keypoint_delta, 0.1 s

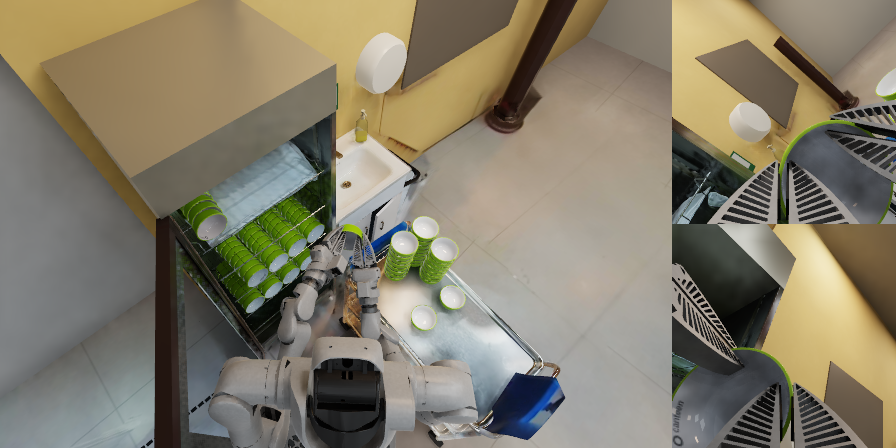R 92 1105 649, -11 -55 83, 96 -26 -4, 10. L 22 1081 663, 40 14 91, 54 76 -36, 7. Camera 1568, 0 84 54, 100 0 0

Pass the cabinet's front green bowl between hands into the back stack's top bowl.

R501500501510498500491503500 L500500499518523489486478511
